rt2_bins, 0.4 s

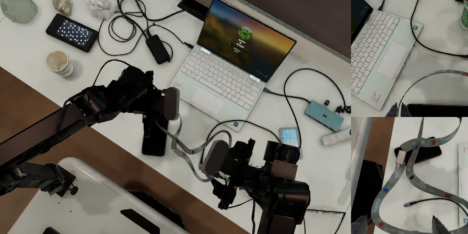R 298 -94 280, -6 64 -77, 100 8 -1, 60. L 374 96 226, 46 -51 -73, -86 -47 -21, 3. Camera 208 -34 1007, 19 12 -97, 53 -85 0

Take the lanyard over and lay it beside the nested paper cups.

0 130 125 129 129 128 128 79 128 128 128 128 128 128 255
